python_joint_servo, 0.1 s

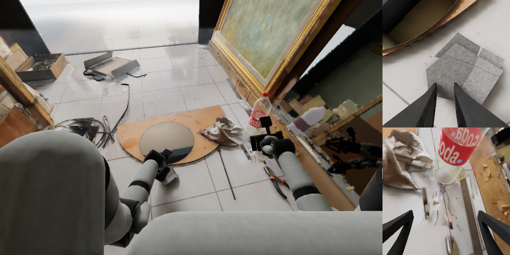R joints 5 15 0 -96 -1 40 -1, 589 -281 177, 73 -13 -67, 3 -97 23, 89. L joints -3 7 -8 -67 -25 48 -32, 483 205 20, 19 -11 -98, -46 -89 1, 24. Torso joints 83. Base. Camera 64 61 803, 69 0 -72, 0 -100 0
right.servo_j([0.093, 0.259, -0.008, -1.678, -0.018, 0.692, -0.011])
right.gripper.move(0.089)
left.servo_j([-0.047, 0.127, -0.136, -1.172, -0.444, 0.840, -0.560])
left.gripper.move(0.024)
torso.move(0.083)
base.move(0.000, 0.000, 0.000)

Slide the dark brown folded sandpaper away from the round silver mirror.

left.servo_j([-0.050, 0.174, -0.114, -1.171, -0.437, 0.803, -0.596])
left.gripper.move(0.025)
